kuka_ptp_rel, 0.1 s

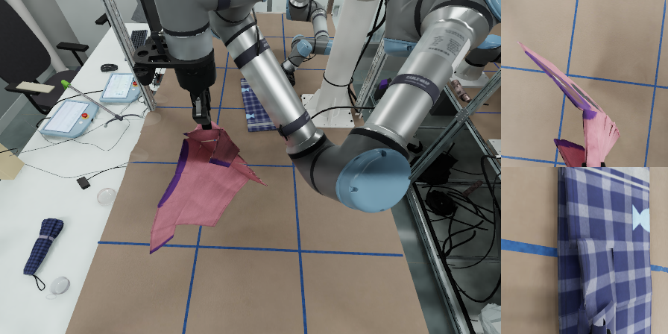R joints 5 -65 108 -82 61 -14, 321 -83 60, 55 8 -83, 83 11 55, 12. L joints -110 -125 -109 -18 -133 20, 497 700 587, 0 0 -100, 10 -99 0, 12. Camera 379 1116 1001, 3 -58 -81, -100 -3 -1

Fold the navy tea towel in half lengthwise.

R: PTP_REL {A1 0.04, A2 0.00, A3 0.05, A4 -0.02, A5 0.00, A6 -0.02}
R: GRIP(0.0)
L: GRIP(0.0)
